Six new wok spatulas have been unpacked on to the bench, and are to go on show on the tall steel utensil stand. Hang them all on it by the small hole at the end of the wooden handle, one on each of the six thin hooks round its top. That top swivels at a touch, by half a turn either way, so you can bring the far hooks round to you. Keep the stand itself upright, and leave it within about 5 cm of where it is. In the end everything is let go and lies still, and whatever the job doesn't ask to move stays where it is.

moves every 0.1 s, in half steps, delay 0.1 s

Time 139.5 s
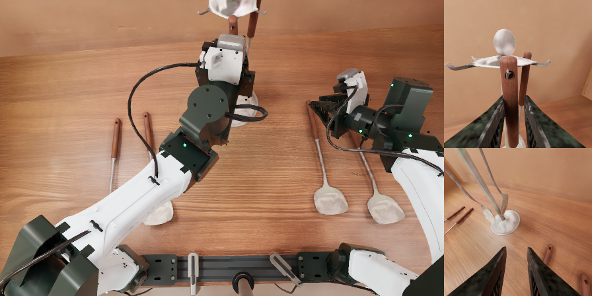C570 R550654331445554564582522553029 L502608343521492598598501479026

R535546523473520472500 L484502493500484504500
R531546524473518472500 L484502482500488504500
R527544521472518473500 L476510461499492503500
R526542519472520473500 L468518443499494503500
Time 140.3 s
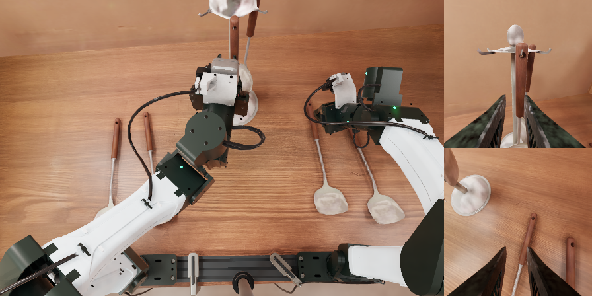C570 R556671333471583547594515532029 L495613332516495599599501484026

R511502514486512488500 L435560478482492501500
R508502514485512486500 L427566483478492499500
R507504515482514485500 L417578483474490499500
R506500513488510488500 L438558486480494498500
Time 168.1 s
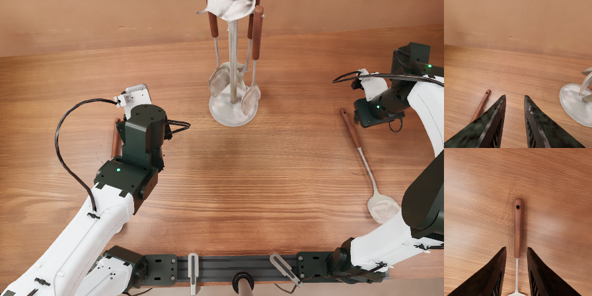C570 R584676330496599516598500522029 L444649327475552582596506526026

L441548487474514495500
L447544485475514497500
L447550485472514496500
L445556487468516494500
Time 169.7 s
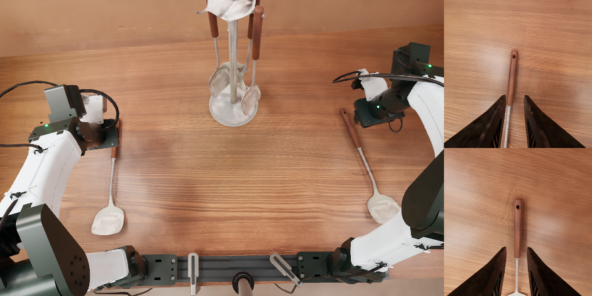C570 R584676330496599516598500522029 L416673321492592538599504512026

L481494507482506494500
L480494510485506495500
L481494511482506494500
L484496508478506495500
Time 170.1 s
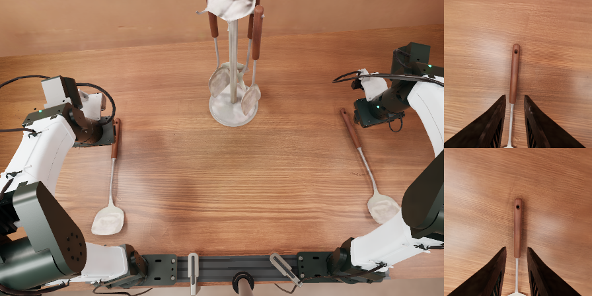C570 R584676330496599516598500522029 L414675321496597526600502509026

L483498510481504495500
L483498510485504495500
L485492509492502498500
L484490508
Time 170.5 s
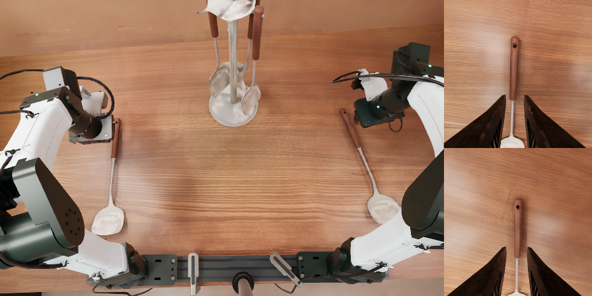C570 R584676330496599516598500522029 L414677321499599515600500507026

L487488506
L486488504
L487488506
L486488504
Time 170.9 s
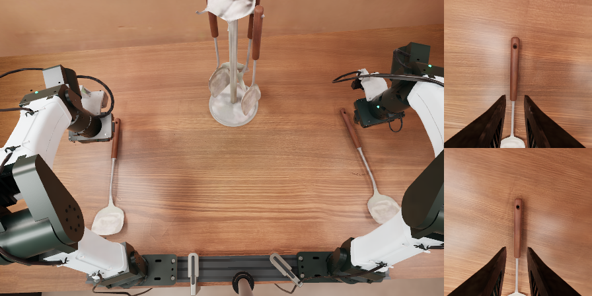C570 R584676330496599516598500522029 L414676321499599515600500507026

L489490505
L494496501
hold
hold
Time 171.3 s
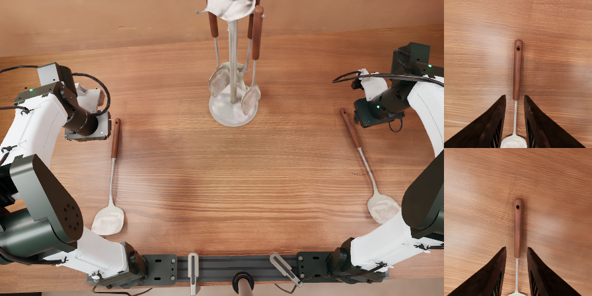C570 R584676330496599516598500522029 L412675322499599515600500507026

hold
hold
hold
R502526496500502500509 L498528508500500500512
R503548493500502500509 L496550512502502499512
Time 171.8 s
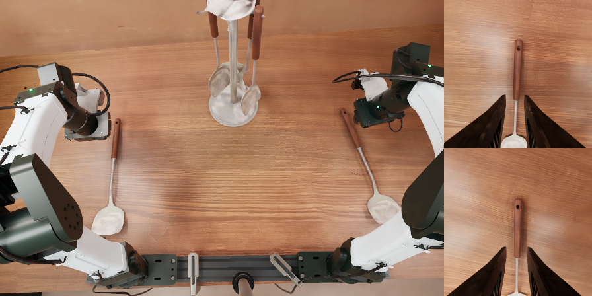C570 R584676331497599517598500522033 L412676322499599515600500507031

R501562486 L496562512500502500506
R499566475492500502500 L502564496
R500558477494502501500 L509562483493502497500
R501548483 L509556480492502495500
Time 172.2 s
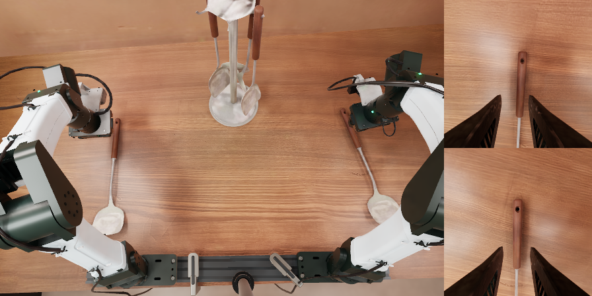C570 R584684331497598518598499522037 L410683327498598518600501506037

R500542481 L511550479493502497500
R503538482 L510544482493502497500
R503534482 L511540479493502497500
R501528483 L511534479493502497500
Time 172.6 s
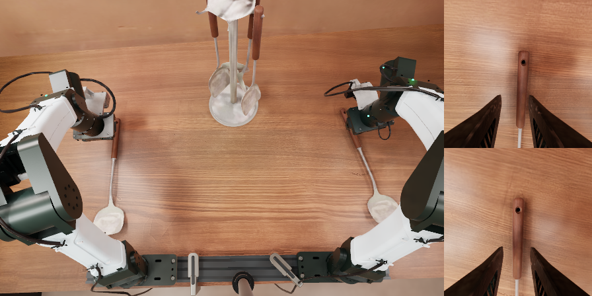C570 R584688331497598518598499522037 L410687327498598517600501506037

R501528483 L511532479495502496500
R501528483 L512534481
R501532483 L511538479495502496500
R500528481 L513534478493500497500
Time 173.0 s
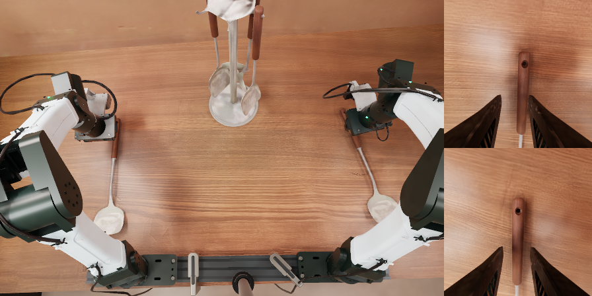C570 R584690331497598518598499522037 L410689327498598518600501505037

R501522483 L513528478493500497500
R501518483 L511522479495500496500
R502516485 L511520479
R502516485 L511522479495500496500
R501516483 L511520479495500496500
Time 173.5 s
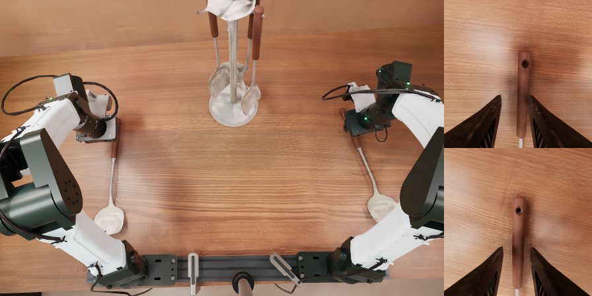C570 R584691330497598517598499522037 L410691326498599517600501505037

R502514485 L510514485
R502508492 L506508491
R503502498 L505504497
hold
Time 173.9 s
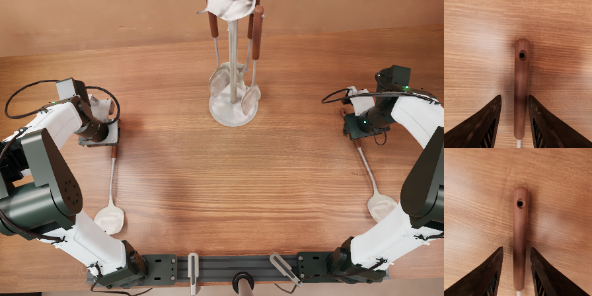C570 R584693328496599516598500521037 L411693324500599515600500505037

hold
hold
hold
R500500500500500500463 L500500500500500500463
R500500500500500500463 L500500500500500500463
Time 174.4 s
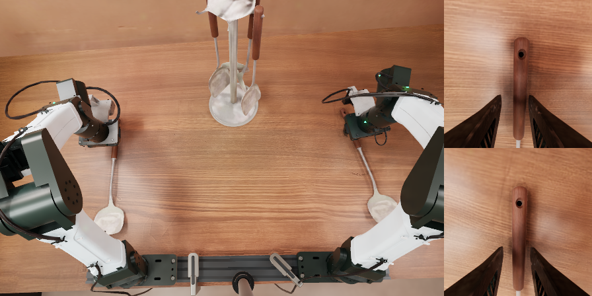C570 R584693328497599516598500521016 L412693324500599515600499505016

R500500500500500500486 L500500500500500500485
R500500500500500500486 L500500500500500500485
R500500500500500500485 L500500500500500500485
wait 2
R497476499 L503476501
R493452500 L503452501
R479406504507500500490 L514404508508506498490
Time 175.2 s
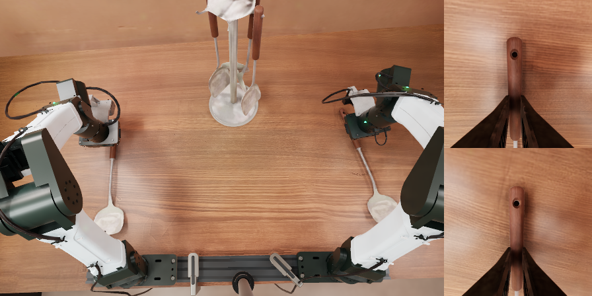C570 R584693327496599513598501521016 L412693323501599513600499505016

R467362511519502500490 L523358519520514498490
R451328527538504501490 L533324543537524496490
R460358538539504499490 L522354552539520499490
R448368527537506503490 L534360545540526497490
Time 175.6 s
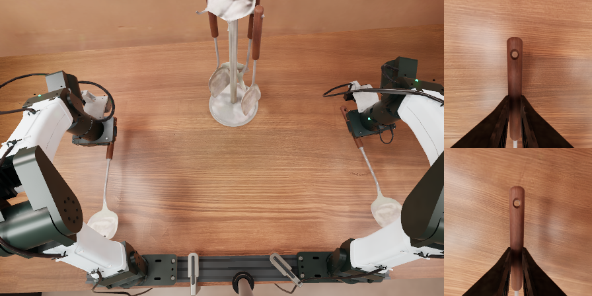C570 R579675327497598521598499522016 L416676323505598519600495500016

R433374513535506507490 L552362532537532492490
R414354508540506508490 L569338533542538489490
R436378511535506507490 L552360539541530494490
R433382505531508509490 L555362537543532493490
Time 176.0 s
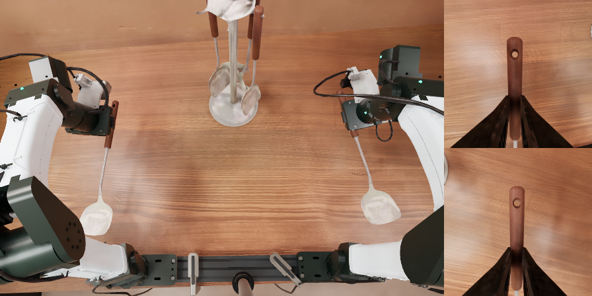C570 R569660327496594535598497521016 L423660325514594530598490486016

R426380505532508511490 L564364529540534490490
R403358502541508510490 L578350528544538487490
R433376505537508508490 L560372527539530491490
R436374502536510509490 L565370522540530490490
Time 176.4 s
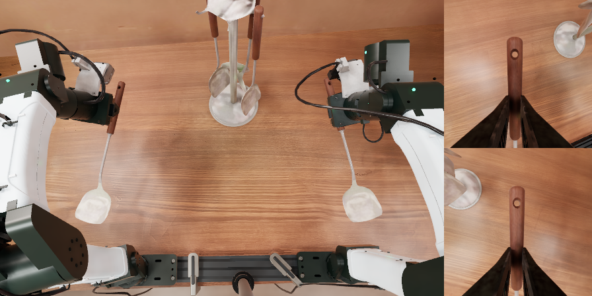C570 R555647327491588547598498522016 L431646329525588540595487471016

R429378499535512507490 L570374519539532488490
R406362496540512508490 L582360520546538486490
R404350493547512511490 L587350520550542486490
R412352490548516513490 L587352515552542485490
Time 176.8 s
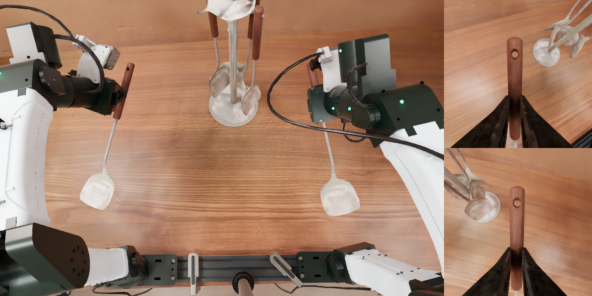C570 R541633326490580559598497522016 L441634333537580547588486455016

R419362490545518513490 L586360511551542483490
R421366494548518513490 L585368509551542483490
R429372494549518515490 L584370512551542483490
R432380492546518514490 L584372508551544483490
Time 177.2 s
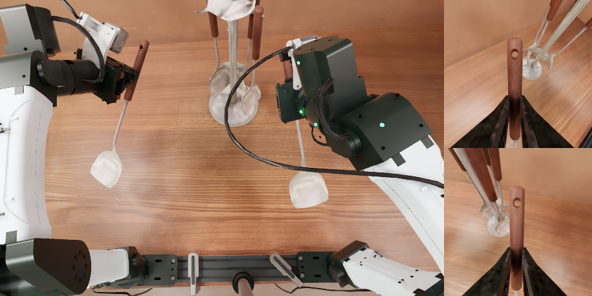C570 R524618325488567573598496520016 L452622336552567553578488438016

R445396491539518514490 L581378507545538485490
R452406494533518513490 L577388507539534488490
R473428498524516509490 L564410506530524491490
R487440498517514509490 L548430506520514495490
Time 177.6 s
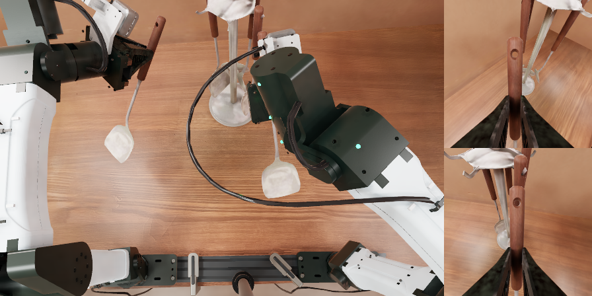C570 R513609323489556582599495517016 L462609339564554554567495426016

R499446498515510510490 L535446504511508495490
R500448496513508511490 L528448504510506497490
R499454494511506510490 L522452501511504498490
R493452492511504510490 L521456499511502498490
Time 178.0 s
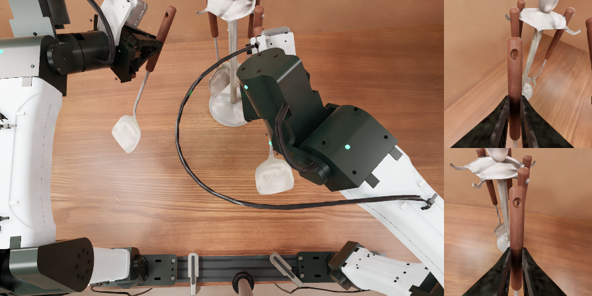C570 R513608324491554584599495513016 L466607340566553553565496424016

R489452493510504508490 L521456499509502499490
R488454491508504509490 L520456502509502499490
R490456492508504509490 L518454503512502500490
R496458493508504509490 L514460501509500499490
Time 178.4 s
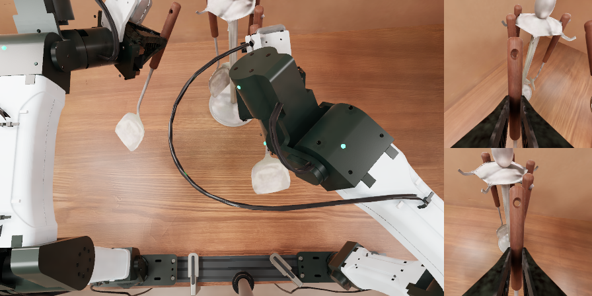C570 R511607324491554584599495513016 L468606340567552553564495423016

R499458494510504508490 L510462501509500499490
R500460493510504508490 L507462500510500501490
R500462493510502508490 L507462500510502501490
R500462493508502509490 L506462499510502501490
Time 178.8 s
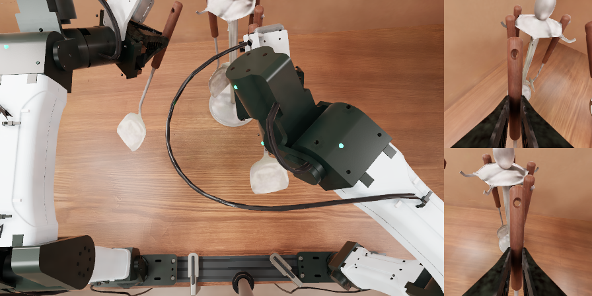C570 R511606324492554584599495513016 L468606341567553553564495424016

R500462493508502509490 L508464498510502501490
R501464495507502508490 L507472496507502500490
R503476493506502506490 L504482495
R504488495 L501488495
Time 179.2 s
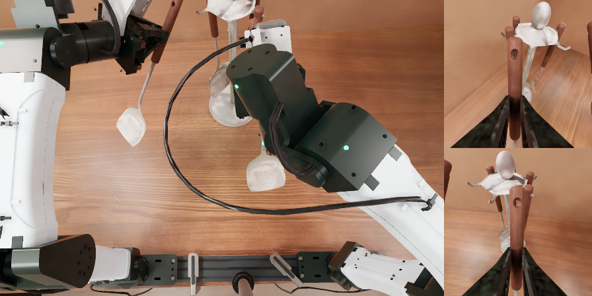C570 R510602323491551586599498512016 L469602341567551554564498423016

R504494495 L501492497
R505494497 L501496497
R504494495 L501496497
R503498498 L501496497
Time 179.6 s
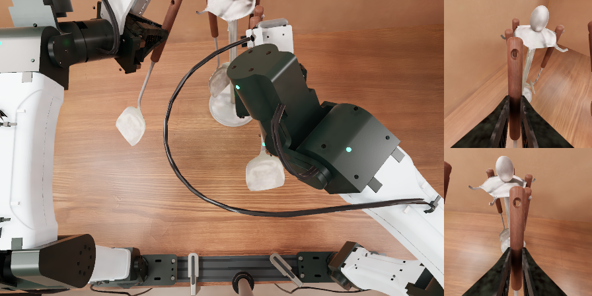C570 R510601323491550586599498512016 L469602341567551554564498423016

L501496497
hold
R498506501
R498506501
R498506501
R498506501
R498504501
R498506501
R498504501
R498506501
R498506501
R500504500
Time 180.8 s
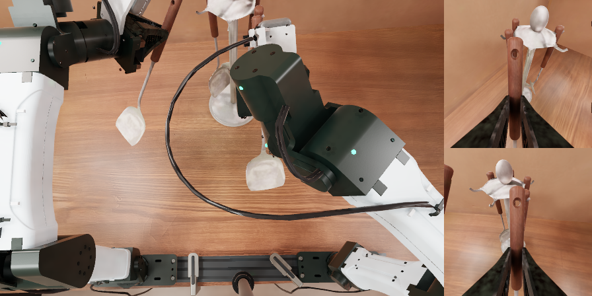C570 R511601323491550586599499512016 L469601341567551554564498423016

hold
hold
R488504503 L509500495
R475506506 L515502493
R463508508 L520506490502498499490
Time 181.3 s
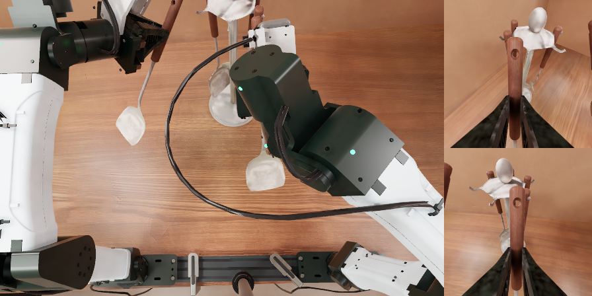C570 R510601322490550586599498512016 L471600340568550554563499422016

R460506510 L519512493
R468496510 L509526495496496500490
R476484510504504507490 L505536501491496501490
R480480510507504508490 L503540505489494502490
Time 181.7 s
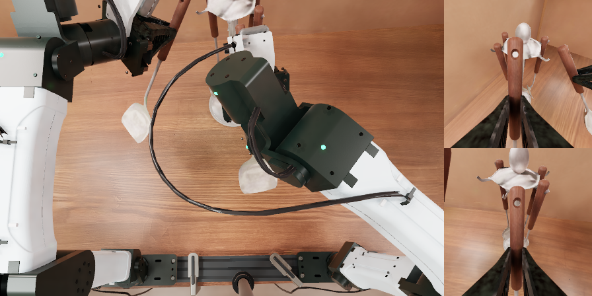C570 R504605323490552585599497513016 L474597337568547556562502422016

R478484511506504506490 L508538505491494501490
R484488508505504504490 L503534505491496501490
R486490511503504505490 L501534506491496501490
R488490514503504505490 L501536506494496501490
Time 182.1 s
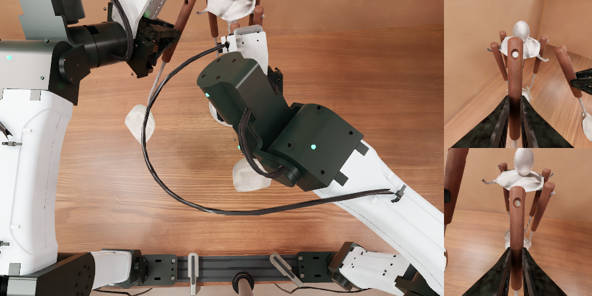C570 R502605324490551586599498513016 L475598337568547556562502422016

R486492515503502505490 L502536508494496501490
R488490514505502504490 L501538506491496501490
R491490512 L498536508491494501490
R495492510 L498534508491494501490
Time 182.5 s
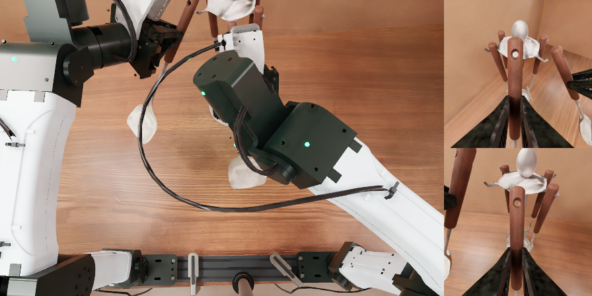C570 R501605325489549586599499513016 L477599337568547556562502422016

R496496509 L495534508492496502490
R498496508 L495532508494496501490
R498496508 L495532508494496501490
R498498508 L494532506491496501490
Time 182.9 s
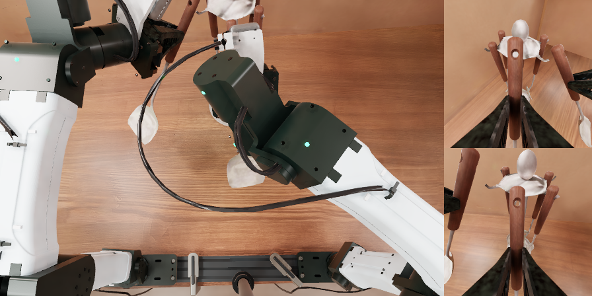C570 R501605325489549586599500513016 L477599338568547556563502422016

R498496508 L496528505494496501490
R498496508 L498518504
R499494505 L498512504
R499490503
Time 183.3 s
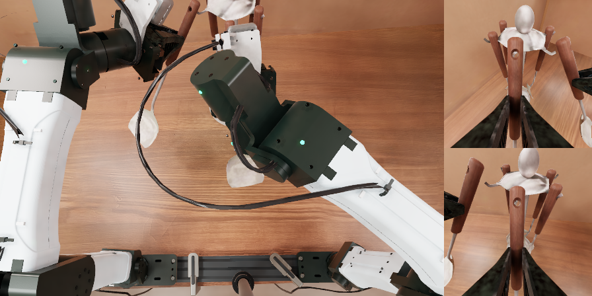C570 R500606326490550586599499512016 L476603338567549556564500423016

R501490502
R501492502
hold
hold
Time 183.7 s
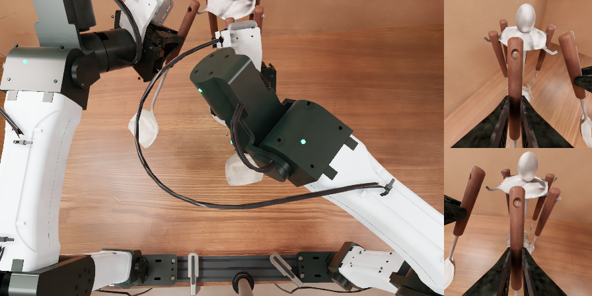C570 R500604326490548587599500512016 L476603338567549556564500423016

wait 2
R502502499
R503500498501500502490
R503502498
R505502497502500503490
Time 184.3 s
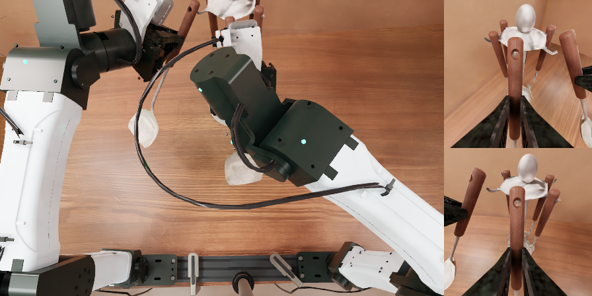C570 R500604326489548587599501512016 L476603338567549556564501423016

R507506496
R509510495
R510512494
R510510494
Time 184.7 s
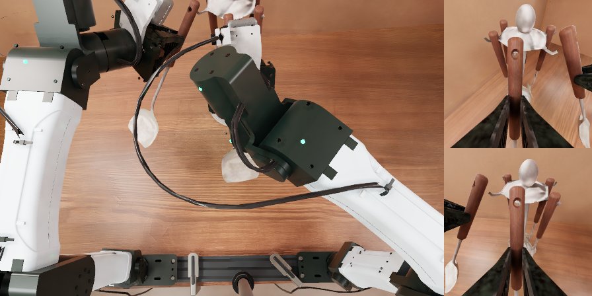C570 R499604326489547588599501512016 L476603338567549556564501423016

R510506494
R509500495
R505496497
hold
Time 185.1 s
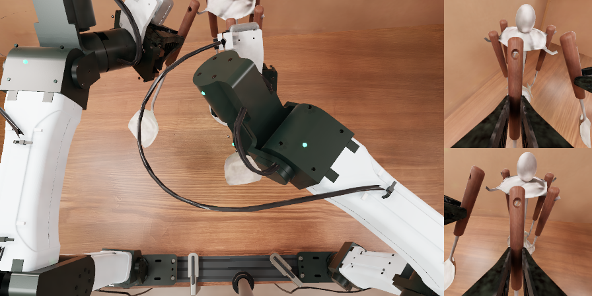C570 R500604326489547588599501512016 L476603338567549556564501423016

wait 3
R497506502 L501502502497500499490
R495510503496500498490 L500506504
R493514504 L501510506
R491516505 L501514509496500500490
R490520506495500496490 L501520509493500500490
R489524509494498494490 L500524512491500501490
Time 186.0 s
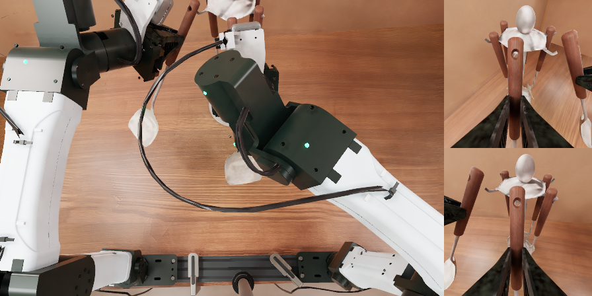C570 R501604326489547588599501512016 L476603339567549556564501423016

R487526510494500494490 L501528513491500501490
R486530511493500492490 L500530516490500499490
R483532510493500492490 L500532516488500500490
R485530509493498492490 L500534516488500500490
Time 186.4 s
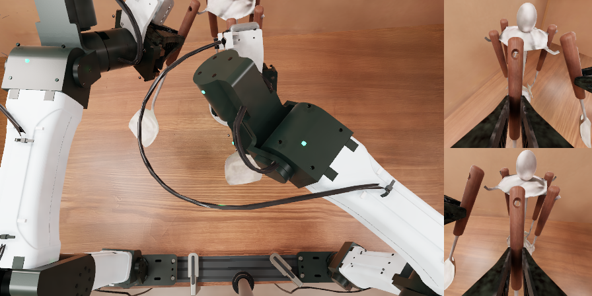C570 R500606326490548587599500512016 L476604339567550556564500423016

R485528509494498494490 L500534516488500500490
R485528509494500494490 L500532516488500500490
R485530509493500492490 L499530514491500501490
R485532509493500492490 L501530513491500501490
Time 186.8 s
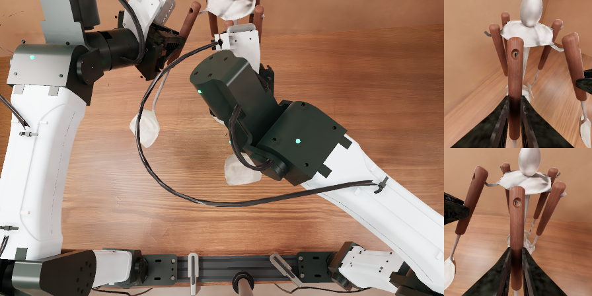C570 R499607327490549587599499512016 L476606340567551555564498423016

R486526508494500494490 L500524512491500501490
R488526507494498494490 L500524512491500501490
R488524507494498494490 L500524512491500501490
R487524506494498494490 L499520510493500500490
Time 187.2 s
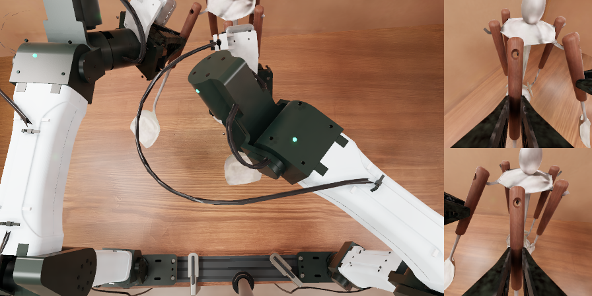C570 R499608327491549587599499511016 L476607341567551554564498423016

R490526515500496493490 L507522512497500495490
R495528522508496493490 L515522514501498490490
R499528522512496493490 L517522509502498487490
R508526514511496491490 L517522497499500487490
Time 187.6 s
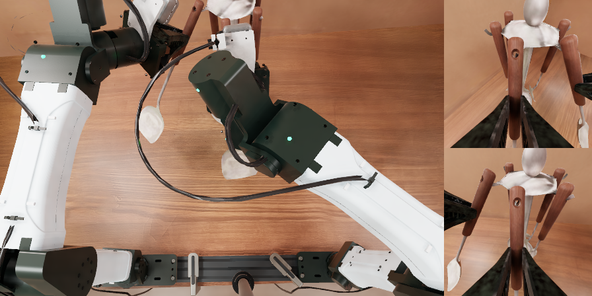C570 R497609330488544589599500513016 L478608344568546557564499423016

R514526512513498490490 L518520491502500485490
R517526516516500492490 L523520491507502481490
R517528520522502494490 L526522493508502479490
R517528520524504493490 L530522491509504476490
